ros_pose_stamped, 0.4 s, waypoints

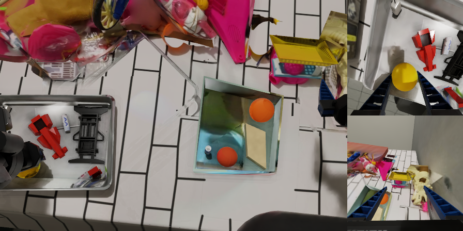R 438 -230 236, 80 10 -59, 13 -99 1, 101. L 251 441 37, 16 8 -98, 44 -90 0, 58. Camera 125 85 1005, 27 3 -96, 10 -100 0
right_pose: {position: {x: 0.4383, y: -0.2301, z: 0.2356}, orientation: {x: -0.891, y: -0.058, z: -0.450, w: 0.025}}
right_gripper: {position: 0.1010}
left_pose: {position: {x: 0.2506, y: 0.4407, z: 0.0369}, orientation: {x: -0.971, y: -0.222, z: -0.084, w: 0.020}}
left_gripper: {position: 0.0583}

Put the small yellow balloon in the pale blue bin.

left_pose: {position: {x: 0.2505, y: 0.4411, z: 0.0855}, orientation: {x: -0.971, y: -0.224, z: -0.084, w: 0.020}}
left_gripper: {position: 0.0176}
